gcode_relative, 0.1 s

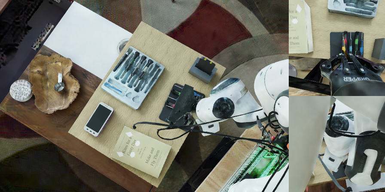R 376 -117 293, 26 4 -97, 27 -96 3, 11. Camera 331 192 1643, 16 -17 -97, -74 -68 0

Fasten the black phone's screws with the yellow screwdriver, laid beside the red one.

G91 G1 X-1.1 Y-0.3 Z-2.9 A0.1 B-0.1 C-0.2 S0.3
